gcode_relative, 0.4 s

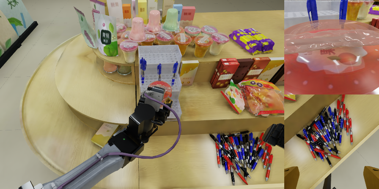R 174 -437 319, 37 -35 -86, -67 -74 2, 74. L 380 -74 318, 90 -42 -11, -42 -91 2, 61. Camera 2 0 777, 66 -2 -75, -4 -100 -1

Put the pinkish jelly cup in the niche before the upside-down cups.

T1 G91 G1 X0.0 Y0.0 Z0.0 A0.0 B0.0 C0.0 S73.5
T2 G91 G1 X23.1 Y84.0 Z-7.1 A-0.1 B-3.0 C3.6 S49.4
